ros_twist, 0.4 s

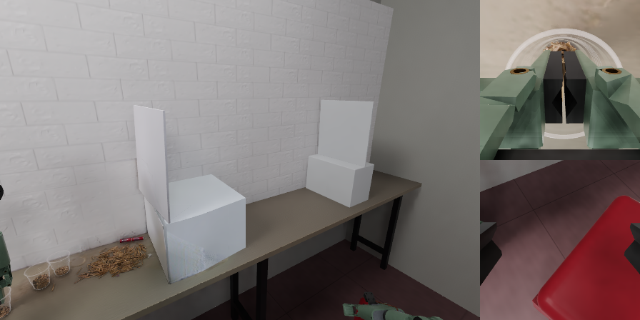R 739 -423 -144, 75 0 -66, 2 -100 2, 75. L 588 692 50, 0 2 -100, 62 -79 -1, 2. Base. Camera 89 2 609, 96 1 -29, 1 -100 0

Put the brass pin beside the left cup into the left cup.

right_twist: {linear: {x: 0.000, y: 0.000, z: 0.000}, angular: {x: 0.00, y: 0.00, z: 0.00}}
right_gripper: {position: 0.075}
left_twist: {linear: {x: 0.000, y: 0.000, z: 0.000}, angular: {x: 0.00, y: 0.00, z: 0.00}}
left_gripper: {position: 0.010}
cmd_vel: {linear: {x: 0.000, y: 0.000}, angular: {z: 0.000}}
